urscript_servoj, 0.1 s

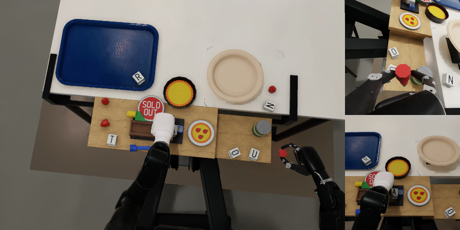R joints 1 -51 -8 -12 -1 0 29, 371 -328 119, 18 71 -68, 96 2 27, 25, tips 0 101 182, 1 141 180, -8 100 123, -30 101 120, -51 110 120. L joints -26 -1 -17 -18 96 5 -72, 430 82 50, 5 -24 -97, 100 1 4, 36, tips 12 104 185, 12 155 185, 14 106 127, 37 110 123, 59 116 121. Camera 226 54 1233, 22 2 -98, 9 -100 0
servoj([0.0176, -0.8848, -0.1412, -0.2017, -0.0242, -0.0010, 0.5108]) # right
rq_move(165) # right
set_thumb([0.000, 0.101, 0.182]) # right
set_index([0.001, 0.141, 0.180]) # right
set_middle([-0.008, 0.100, 0.123]) # right
set_ring([-0.030, 0.101, 0.120]) # right
set_little([-0.051, 0.110, 0.120]) # right
servoj([-0.4601, -0.0126, -0.2970, -0.3212, 1.6837, 0.0856, -1.2514]) # left
rq_move(131) # left
set_thumb([0.012, 0.104, 0.185]) # left
set_index([0.012, 0.155, 0.185]) # left
set_middle([0.014, 0.106, 0.127]) # left
set_ring([0.037, 0.110, 0.123]) # left
set_little([0.059, 0.116, 0.121]) # left

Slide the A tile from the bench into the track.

rq_move(221) # right
set_thumb([0.000, 0.100, 0.182]) # right
servoj([-0.4372, -0.0133, -0.3063, -0.2947, 1.6664, 0.0795, -1.1978]) # left
rq_move(206) # left
